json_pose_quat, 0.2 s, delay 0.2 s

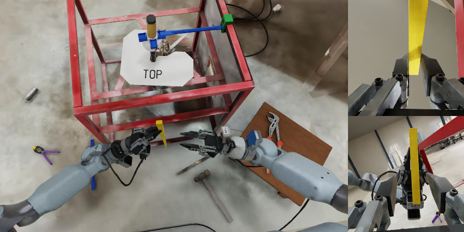R 344 -119 542, 23 95 21, 93 -15 -34, 40. L 377 -43 572, 11 -79 61, 92 -15 -36, 14. Camera 170 -26 1297, 32 -9 -94, -14 -99 5
{"right": {"position": [0.344, -0.119, 0.542], "rotation": [0.580, -0.555, -0.296, -0.518], "gripper": 0.040}, "left": {"position": [0.377, -0.043, 0.572], "rotation": [0.519, 0.203, 0.394, -0.731], "gripper": 0.014}}

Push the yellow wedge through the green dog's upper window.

{"right": {"position": [0.340, -0.110, 0.538], "rotation": [0.586, -0.553, -0.280, -0.522]}, "left": {"position": [0.377, -0.034, 0.597], "rotation": [0.535, 0.180, 0.365, -0.741], "gripper": 0.000}}
